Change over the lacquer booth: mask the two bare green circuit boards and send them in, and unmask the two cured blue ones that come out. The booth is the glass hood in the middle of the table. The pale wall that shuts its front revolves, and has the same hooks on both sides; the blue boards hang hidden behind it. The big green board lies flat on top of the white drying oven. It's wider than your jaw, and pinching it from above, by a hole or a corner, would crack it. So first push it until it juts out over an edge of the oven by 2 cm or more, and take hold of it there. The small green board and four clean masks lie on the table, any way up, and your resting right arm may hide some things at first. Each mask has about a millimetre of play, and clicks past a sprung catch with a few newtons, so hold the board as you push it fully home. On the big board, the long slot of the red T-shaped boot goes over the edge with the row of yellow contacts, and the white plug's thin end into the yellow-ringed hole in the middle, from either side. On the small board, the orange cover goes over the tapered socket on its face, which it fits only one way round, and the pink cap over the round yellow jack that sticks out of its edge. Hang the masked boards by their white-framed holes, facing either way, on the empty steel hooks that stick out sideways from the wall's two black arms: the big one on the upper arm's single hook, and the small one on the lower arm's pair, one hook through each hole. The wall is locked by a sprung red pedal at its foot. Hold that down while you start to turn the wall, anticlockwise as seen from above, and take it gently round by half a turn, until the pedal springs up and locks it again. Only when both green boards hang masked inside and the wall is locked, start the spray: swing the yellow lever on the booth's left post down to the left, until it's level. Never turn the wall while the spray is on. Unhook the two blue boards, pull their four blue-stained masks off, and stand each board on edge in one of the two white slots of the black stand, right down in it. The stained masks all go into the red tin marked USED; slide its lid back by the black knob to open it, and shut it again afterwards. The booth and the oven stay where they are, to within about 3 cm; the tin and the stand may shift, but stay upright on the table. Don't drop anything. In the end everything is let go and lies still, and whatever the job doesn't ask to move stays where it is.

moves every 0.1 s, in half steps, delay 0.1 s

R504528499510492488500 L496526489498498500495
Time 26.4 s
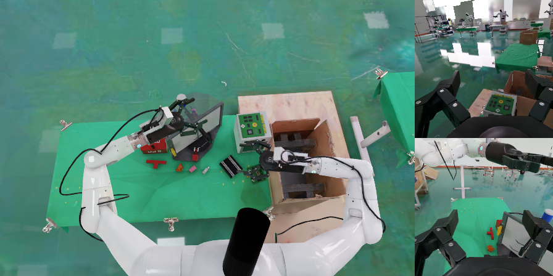C568 R524739332402512516515495599096e628737269 L496727379587504549548507413096e406736277

R508556498520486478500 L491554477498496500495
R506558499520484478491 L491564473496496503491
R506554499518484478491e497470535 L491554475496496501493
R506552499518484478487e500464533 L489548478498496500490
R510550500516486478491 L489552478496496501493
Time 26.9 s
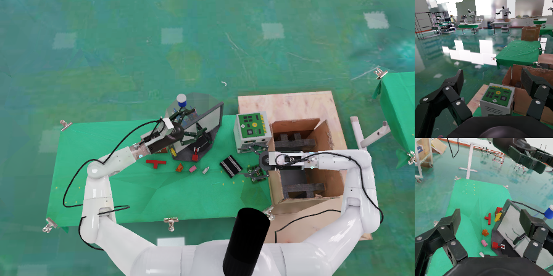C568 R526753332405529506499476597087e626733277 L494741372586506551551505414085e405741269

R511554502516486478491 L491550477496496503491
R508556500518484478494 L491550475498496502494
R510558500518482478492e492470530 L491552475498496500491
R510556500518482478494e493466528 L491552477496496501493
R513554504518482478493 L493550477496496501490
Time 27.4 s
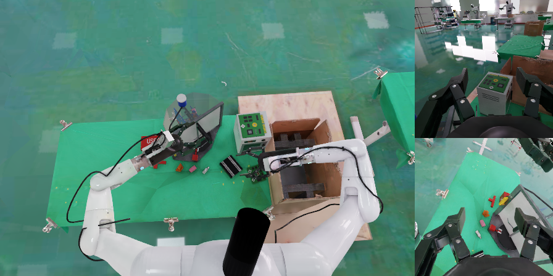C568 R529768332412547499479462590074e623727285 L492755366584509554553504416072e404746259

R511556506518480478495 L491550477496496501493
R511556504516480478493 L493552475496494501491
R513554502516480478494e487470527 L493550475496494501494
R515554503515480481491e489466525 L495550474496496501491
R516550507515480481493 L493548477498496502494
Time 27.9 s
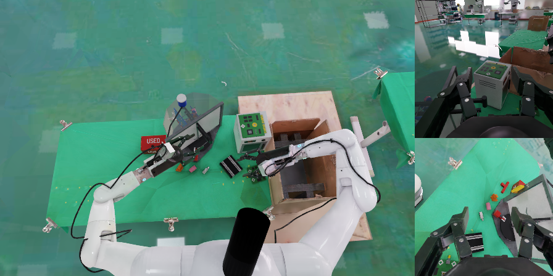C568 R533781333422562494458455579066e620722291 L490767360582512556557503418061e405750250

R514548507515480481489 L493550477496494503491
R514548507513480481492 L493552475496494501493
R518552507512478479491 L493554475496494501492
R517552505514476479494e475472527 L493554473496494501495
R516550507512476479492e477470527 L493554473496494503494
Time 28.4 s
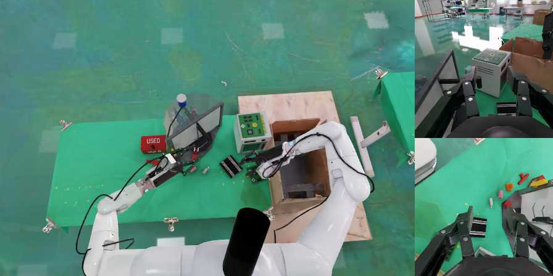C568 R538796335438577489434456561051e613717298 L488782353578516560561502420048e408754240

R518550511512476479495 L493554473496494501495
R518550511513476481493 L491556473496494501494
R520552510513476481495 L493556473494494501495
R521552512512476479492 L493552475496494501492
R519552513512474479494e468484523 L493552475496494503494
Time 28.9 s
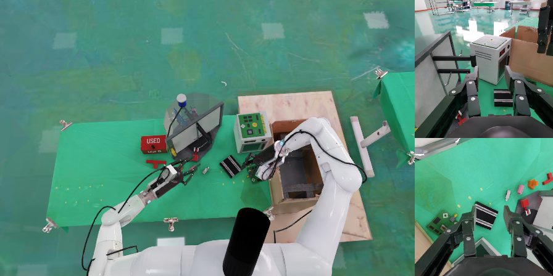C568 R544809338455588486416464540042e606714304 L486796346575519563564501424039e412757232

R519554513512472479495e466484523 L495552473495494503491
R523556514512474477500 L493552473496494503493
R523558514514472477500 L493556473496492503494
R523560514514468477500 L494560471494492501500
R527562513512468477500 L494562469495492503500
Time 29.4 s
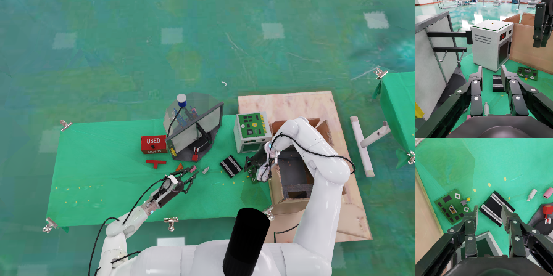C568 R550824341477597489403479513038e598714309 L485810339571523567569501427029e417760225

R527562513512470477500 L491562467495492503500
R527560513510470480500 L491564467495492503500
R527558513510470480500 L491564467495492503500
R527548511509476482500 L495560466495492503500
R522542508507480486500 L496558468495492503500
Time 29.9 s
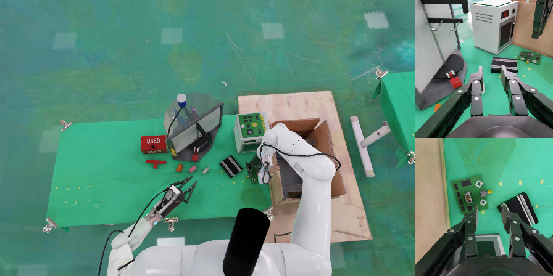C568 R558838345498600495401497487038e590718311 L482826331565529571574501432029e423763220

R520534508506484489500 L495550473494494501500
R517528505504486491500 L495542476496496501500
R513522504505488493500 L497532482498496502500
R513520502505490493500 L498526488498496500500
R511516502503492495500 L498522488496496501500
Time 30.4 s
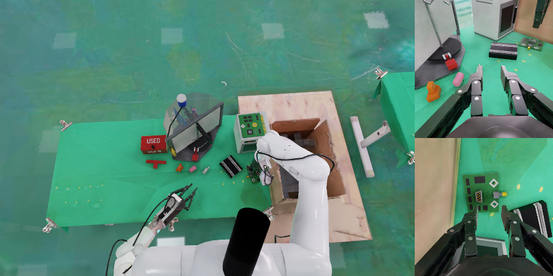C568 R562845347506600500403506476038e588721311 L481837325561532572576500435029e428765217

R509514502501494496500 L498518490
R509512502501494496500 L498516492
R509512502501494496500 L497516495498496500500
R504508501 L498504500
R502508502502496498500 L499506496
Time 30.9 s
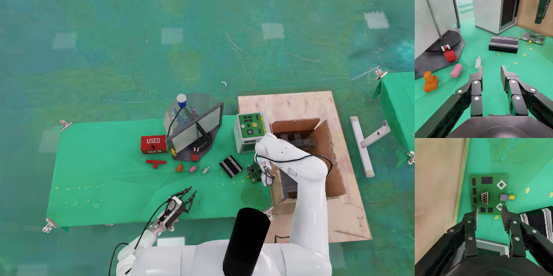C568 R565847347509600502404509472038e587723311 L481840323560534573578499437029e430766217

R507510503504494497500 L497510495
R504508499 L499512494500498502500
R504504499 L500510498
L500506498
Le494496499
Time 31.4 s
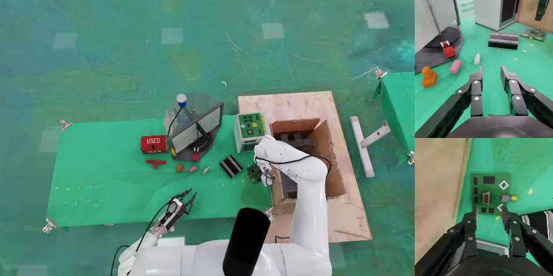C568 R565849348510599504405510470038e587723311 L481843322559535573578500438029e431766217

hold
hold
hold
hold
R506518501507498496500
R509534502515498493500
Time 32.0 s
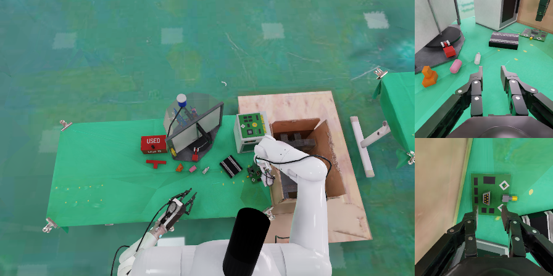C568 R566850349511599506405512470038e588724310 L480843322558534574578500438029e431766217

R509538496513496493500
R508532500513496495500
R509526502511498496500
R506524499507498496500
R502518500
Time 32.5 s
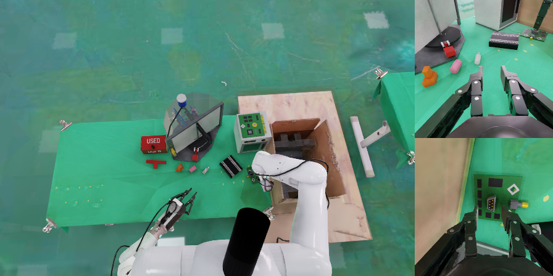C568 R568858349516597517407520471038e589729308 L480843322558534574578500438029e431766217

R500516498502498500500
R498514502
R500514500
R498512500e498518492
R498512500e498520492
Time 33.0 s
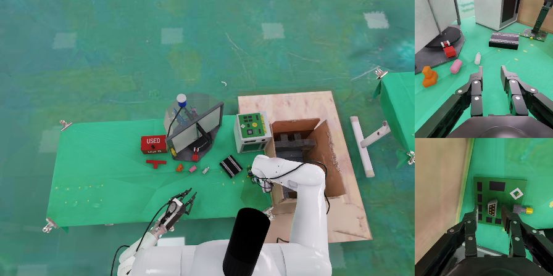C568 R568861349516597518407521470038e589732307 L480843322558534574578500438029e431766217

R498512500
R498512500
R494506501502500500463
R494502501502500500463
R498500498500500500475
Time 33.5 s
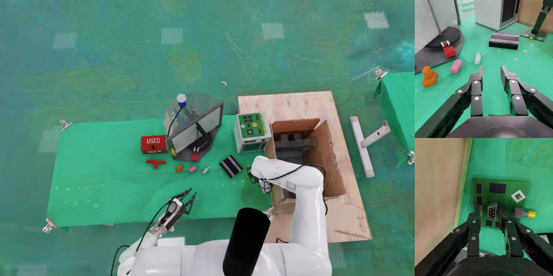C568 R568863349516597519407521470014e589735306 L480843322558534574578500438029e431766217

R500500498498500500487
R498500498498500500487
R498500498500500500487
hold
hold
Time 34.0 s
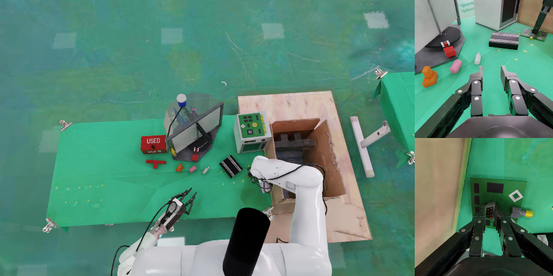C568 R568863349516597519407521470014e589734306 L480843322558534574578500438029e431766217

hold
hold
R497470496 L518498509493494487500
R493442493500500502490 L536494519487488476500
R497454505 L531494514491490484500
R476468513503500516490 L529494515491490484500
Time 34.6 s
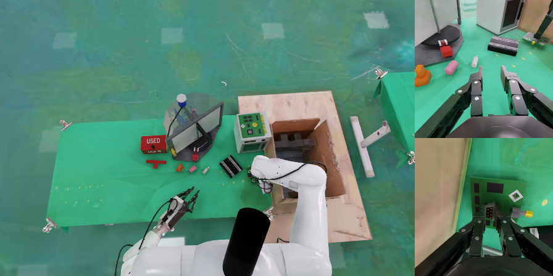C568 R567856348515597519407520470014e593731306 L485841325558532575581489442029e434767217

R448470514502500532490 L536496515485486474500
R439468522501502538490 L547492521484486471500
R443472521501504538490 L545490524482486471500
R439476520501504538490 L543490524482486471500e514504497
R440478518501504538490 L543490522484486473500
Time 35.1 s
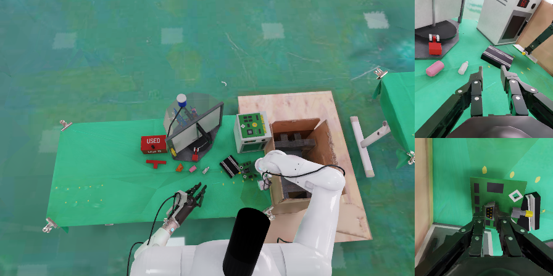C568 R551850351484597519406491468015e604729301 L495839331556530577581461456029e439769216

R440476516503504538490 L543494522482486473500
R438476516503504538490 L546490526482486473500
R444478515503506536490 L539492523485486476500
R445478513502506532490 L534492518488488478500
R455482509501504526490 L527496515488492482500e502502508
